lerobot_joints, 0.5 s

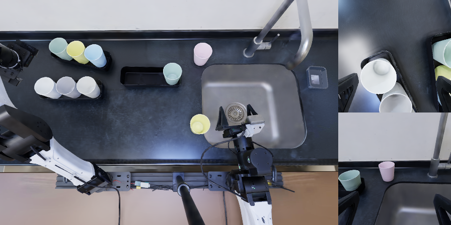R joints 5 0 0 -3 -1 4, 248 -224 168, 99 11 -9, 10 -99 -7, 94. L joints 32 119 117 -68 -4 -32, 404 510 173, 23 25 -94, 89 -44 10, 93. Camera 91 -3 763, 24 0 -97, 0 -100 -1
{"right_j1.pos": 5.4, "right_j2.pos": 0.4, "right_j3.pos": 0.0, "right_j4.pos": -3.2, "right_j5.pos": -1.3, "right_j6.pos": 4.2, "right_grip.pos": 100, "left_j1.pos": 31.7, "left_j2.pos": 118.6, "left_j3.pos": 116.8, "left_j4.pos": -67.6, "left_j5.pos": -4.4, "left_j6.pos": -31.8, "left_grip.pos": 99}

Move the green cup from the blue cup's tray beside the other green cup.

{"right_j1.pos": 5.4, "right_j2.pos": 0.4, "right_j3.pos": 0.0, "right_j4.pos": -3.2, "right_j5.pos": -1.3, "right_j6.pos": 4.2, "right_grip.pos": 100, "left_j1.pos": 23.5, "left_j2.pos": 128.8, "left_j3.pos": 131.4, "left_j4.pos": -64.6, "left_j5.pos": -13.2, "left_j6.pos": -38.0, "left_grip.pos": 100}
